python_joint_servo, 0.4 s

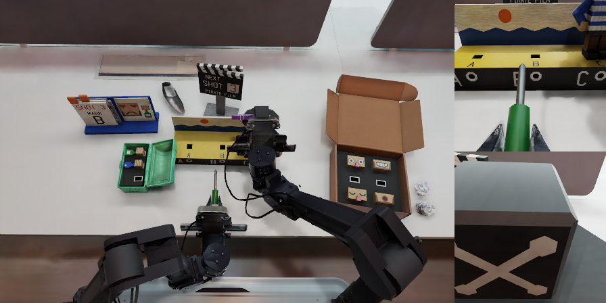R joints 38 100 51 33 37 8, 439 -99 162, 97 -1 -24, 0 -100 3, 56. L joints -71 121 34 77 -69 -11, 269 19 62, 99 -2 -11, -2 -100 3, 16. Camera -2 -3 876, 46 -1 -89, 0 -100 1
right.servo_j([0.656, 1.740, 0.896, 0.584, 0.646, 0.137])
right.gripper.move(0.056)
left.servo_j([-1.239, 2.116, 0.594, 1.341, -1.209, -0.194])
left.gripper.move(0.016)

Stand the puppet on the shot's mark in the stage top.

right.servo_j([0.658, 1.717, 0.907, 0.625, 0.670, 0.125])
right.gripper.move(0.054)
left.gripper.move(0.014)
